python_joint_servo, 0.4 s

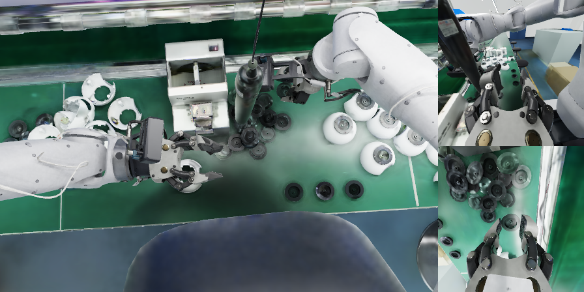R joints -6 -49 5 -77 -17 -47 62, 488 -160 50, 2 34 -94, 100 -9 -1, 40. L joints 155 57 -117 -106 27 -16 68, 305 5 218, -10 -99 10, -99 10 0, 37. Camera 185 10 904, 21 -1 -98, -7 -100 0
right.servo_j([-0.097, -0.863, 0.080, -1.337, -0.299, -0.817, 1.074])
right.gripper.move(0.040)
left.servo_j([2.703, 0.987, -2.039, -1.842, 0.476, -0.287, 1.179])
left.gripper.move(0.037)

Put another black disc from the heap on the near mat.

right.servo_j([-0.110, -0.767, 0.081, -1.486, -0.278, -0.645, 1.090])
right.gripper.move(0.029)
